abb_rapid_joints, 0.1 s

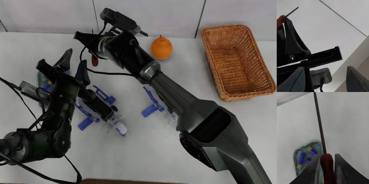R joints 45 146 -139 -3 42 58, 480 165 182, 52 50 -69, 1 -82 -58, 13. L joints -39 90 -25 -41 -63 -106, 372 188 262, 100 -3 -5, 6 59 80, 43. Camera 16 0 761, 48 4 -88, 7 -100 0
T_ROB_R: MoveAbsJ [44.8,146.4,-139.4,-3.3,42.2,58.0], vmax, fine, tool0;
T_ROB_R: g_MoveTo 12.8;
T_ROB_L: MoveAbsJ [-39.1,89.8,-25.2,-41.3,-63.4,-106.5], vmax, fine, tool0;
T_ROB_L: g_MoveTo 42.9;

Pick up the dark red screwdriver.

T_ROB_R: MoveAbsJ [47.2,141.3,-139.5,-10.6,40.8,80.9], vmax, fine, tool0;
T_ROB_R: g_MoveTo 0.0;
T_ROB_L: MoveAbsJ [-39.1,89.8,-25.2,-41.5,-63.5,-106.5], vmax, fine, tool0;
T_ROB_L: g_MoveTo 42.4;
